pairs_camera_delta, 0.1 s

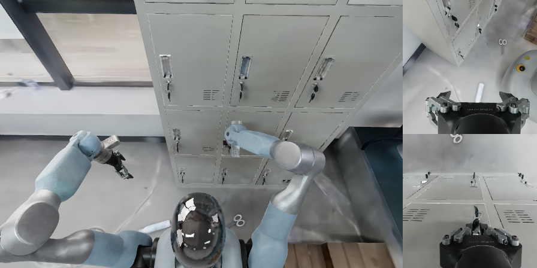R 160 70 1301, 1 22 98, -100 -1 2, 17. L -337 163 1084, 26 42 87, 50 71 -50, 103. Camera 1778, 0 -56 -83

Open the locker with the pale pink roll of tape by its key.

R: position x=-3 y=+1 z=-1 rotation rx=+0.1 ry=-0.4 rz=+0.3 grip=-17 | L: position x=+0 y=+0 z=+0 rotation rx=+0.0 ry=+0.0 rz=-0.1 grip=+1
